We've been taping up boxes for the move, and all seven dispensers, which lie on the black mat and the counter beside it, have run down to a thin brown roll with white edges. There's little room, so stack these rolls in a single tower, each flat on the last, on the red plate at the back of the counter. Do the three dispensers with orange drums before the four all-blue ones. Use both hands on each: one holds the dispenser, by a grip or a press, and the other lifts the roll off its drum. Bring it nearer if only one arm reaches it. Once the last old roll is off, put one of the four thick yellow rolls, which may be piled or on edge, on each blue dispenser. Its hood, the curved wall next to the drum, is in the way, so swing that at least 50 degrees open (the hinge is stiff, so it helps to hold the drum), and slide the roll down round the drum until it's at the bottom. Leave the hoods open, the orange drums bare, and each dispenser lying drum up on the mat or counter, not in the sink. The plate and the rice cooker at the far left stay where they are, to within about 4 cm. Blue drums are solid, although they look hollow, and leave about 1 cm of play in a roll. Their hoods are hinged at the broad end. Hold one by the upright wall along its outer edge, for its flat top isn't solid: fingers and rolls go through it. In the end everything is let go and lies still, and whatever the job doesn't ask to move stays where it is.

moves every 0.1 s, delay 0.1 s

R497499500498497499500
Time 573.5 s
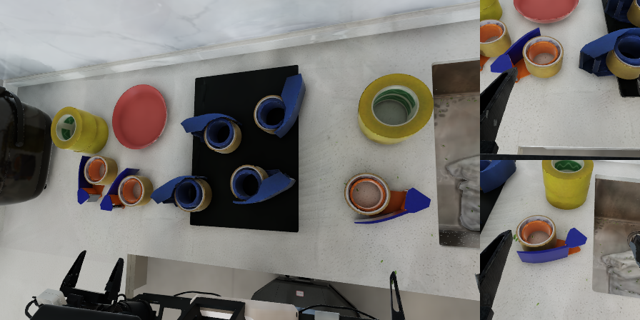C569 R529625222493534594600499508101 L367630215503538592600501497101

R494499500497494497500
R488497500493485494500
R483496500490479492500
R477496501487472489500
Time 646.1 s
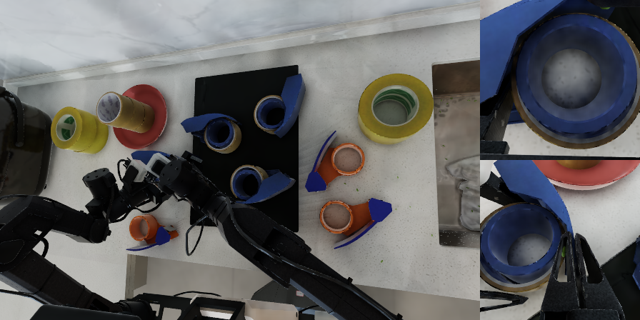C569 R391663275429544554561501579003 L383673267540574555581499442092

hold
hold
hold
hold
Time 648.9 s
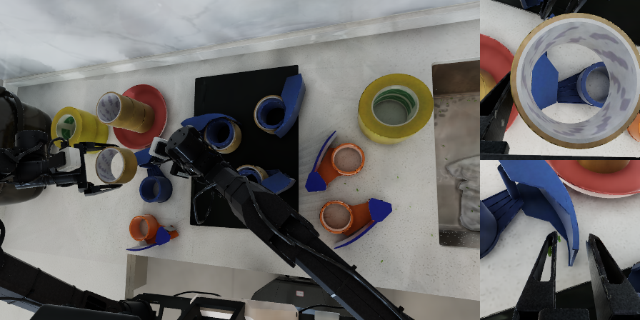C569 R390665281417547531535501594025 L368638270567572518530496405092

R536455503502501502500 L483476550501482500490
R552447510502501503500 L483479552501482500490
R564448517502502503500 L482490554501483501490
R567448520503503503500 L481499556500484501490
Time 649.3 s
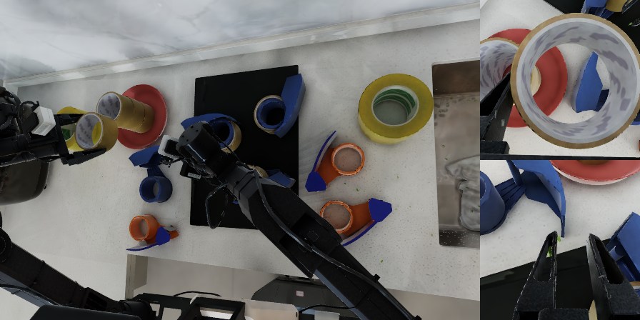C569 R405656281418548530535502594025 L361628290561571534554494416092

R566465523503503503500 L485510550500487501490
R566482527503503502500 L488516543500489501490
R555505531502503501500 L494515525500493500490
R542521529 L497511513501497500490
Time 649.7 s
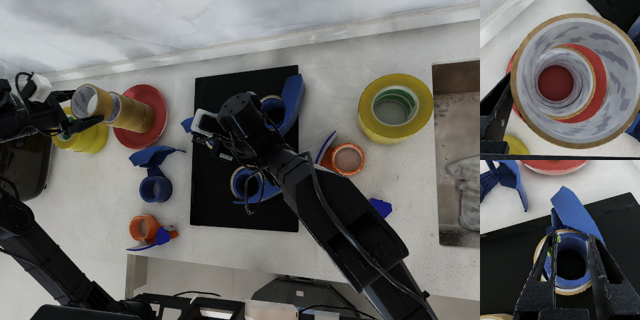C569 R429647291417545533537501593025 L354632307553572544569493428092

R520524520 L500505504
R505523511500501499500 L500503501
R497512503 L500503500
R497505499 L500503500
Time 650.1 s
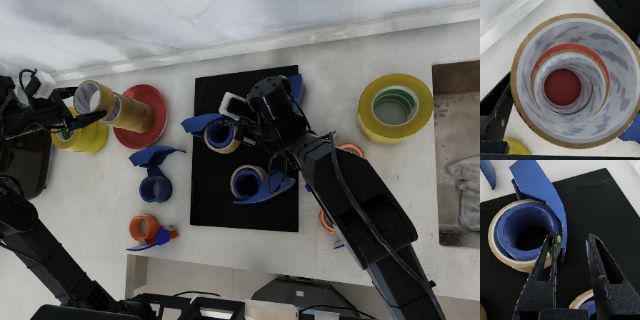C569 R437655298418546535539500592025 L354633309552572546570494429092

R497499499
R497497500
R498498499
R498498499
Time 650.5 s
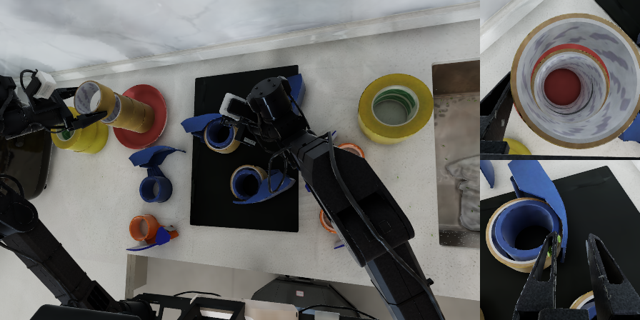C569 R437656299418546535539500592025 L354634309552572546570494429092

R498499499
R498499499
R499499499
hold
hold
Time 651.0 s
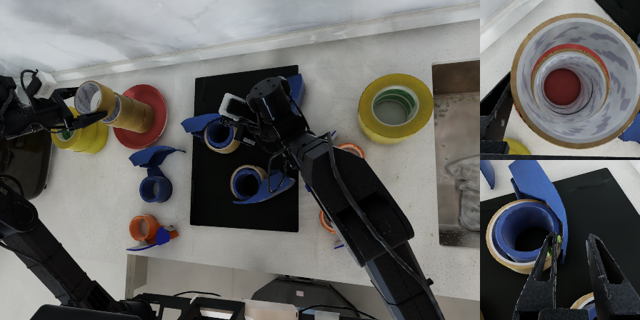C569 R437655299418545535539500592025 L354634309552572546570494429092

hold
R497504500500501500500 L499503499
R495508500500502500500 L498506498
R491515501499503500500 L498510496
R490521501498503500500 L497512495
R491520502 L497512496
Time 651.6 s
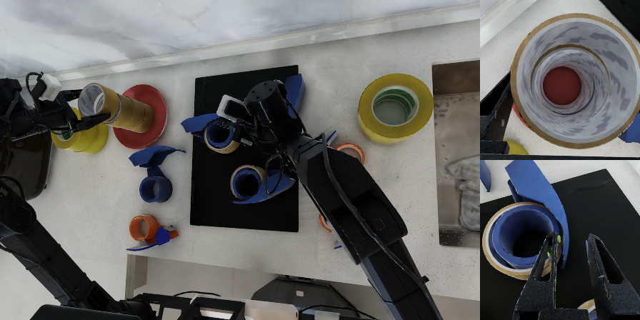C569 R434657299419545537541499591025 L354637309552572545570493429092

R493516502 L498511498
R497509502 L498505499
R499505500 L498503499
R500502500499501500475 L498503499
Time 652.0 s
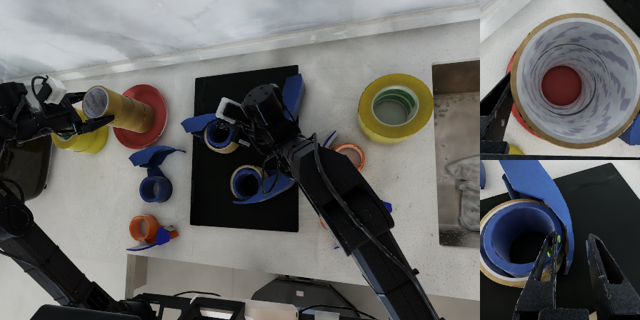C569 R432662300419545538542500591025 L354640308553572546570494429092

R500502500499501500475 L498503499
R500502500499501500488 L498503499
L498503499
L498503499
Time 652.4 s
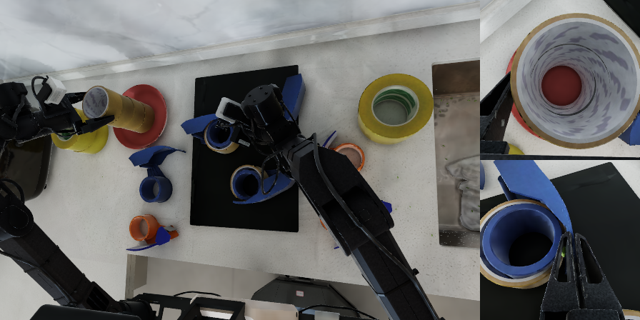C569 R432662300419545538542500591003 L354640308553572546570494429092

L498503499
L498502499
L498502499
L498502500
L498502500
L498502500
L499502500
L499502500
L499502500
L499502500
hold
L499501500500499501514
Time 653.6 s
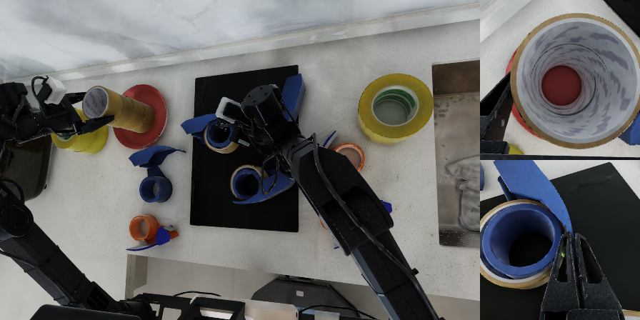C569 R432662300419545538543500590003 L354640308553571546570494429092

L499501500500499501510
L500501499500500500508
L505492501502501498500
L504490502503501499500
